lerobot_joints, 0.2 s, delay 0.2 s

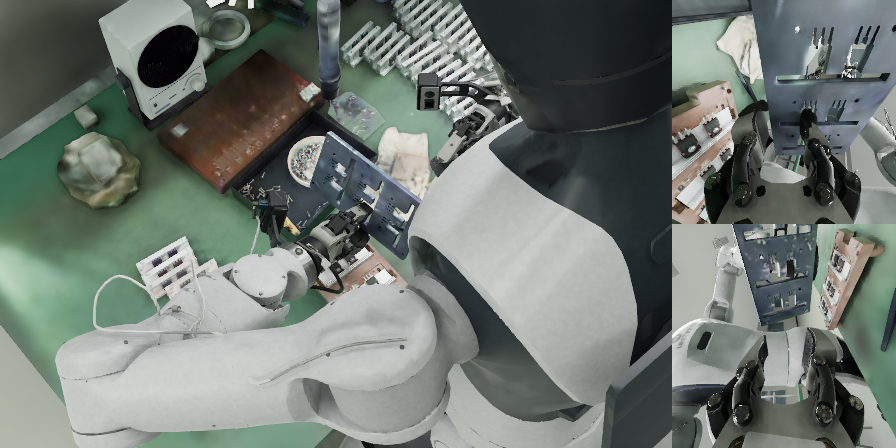R joints -62 -32 37 -85 55 -24 75, 271 -133 162, -17 98 -4, -3 -5 -100, 43. L joints 15 -40 30 -106 -50 -21 -5, 295 13 124, 16 -92 -35, 3 -35 94, 35. Camera -182 448 1266, 38 -31 -87, -63 -78 0
{"right_j1.pos": -61.6, "right_j2.pos": -31.7, "right_j3.pos": 36.7, "right_j4.pos": -85.5, "right_j5.pos": 54.7, "right_j6.pos": -24.4, "right_j7.pos": 75.3, "right_grip.pos": 36, "left_j1.pos": 15.4, "left_j2.pos": -40.3, "left_j3.pos": 30.1, "left_j4.pos": -105.6, "left_j5.pos": -49.6, "left_j6.pos": -21.1, "left_j7.pos": -5.4, "left_grip.pos": 29}

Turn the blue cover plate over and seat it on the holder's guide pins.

{"right_j1.pos": -59.4, "right_j2.pos": -23.5, "right_j3.pos": 38.7, "right_j4.pos": -88.2, "right_j5.pos": 55.8, "right_j6.pos": -20.1, "right_j7.pos": 77.9, "right_grip.pos": 36, "left_j1.pos": 9.8, "left_j2.pos": -38.5, "left_j3.pos": 31.6, "left_j4.pos": -113.1, "left_j5.pos": -50.0, "left_j6.pos": -6.7, "left_j7.pos": -4.2, "left_grip.pos": 15}
